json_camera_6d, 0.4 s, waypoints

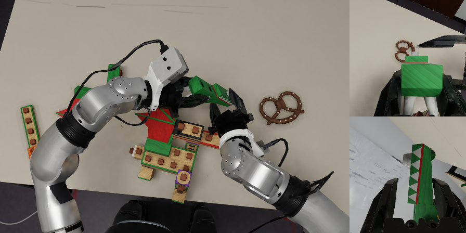R 100 -38 703, -12 -74 66, -72 52 46, 40. L 55 -51 676, 88 -7 48, 32 83 -46, 31. Camera 919, 0 -30 -95
{"right": {"position": [0.100, -0.038, 0.703], "rotation": [0.683, 0.421, 0.597, -0.720, 0.523, 0.455], "gripper": 0.040}, "left": {"position": [0.055, -0.051, 0.676], "rotation": [0.361, -0.558, -0.747, 0.322, 0.827, -0.461], "gripper": 0.031}}

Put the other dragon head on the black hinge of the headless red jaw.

{"right": {"position": [0.108, -0.018, 0.680], "rotation": [0.681, 0.431, 0.593, -0.722, 0.528, 0.446], "gripper": 0.040}, "left": {"position": [0.035, -0.074, 0.705], "rotation": [0.365, -0.389, -0.846, 0.354, 0.898, -0.261], "gripper": 0.000}}
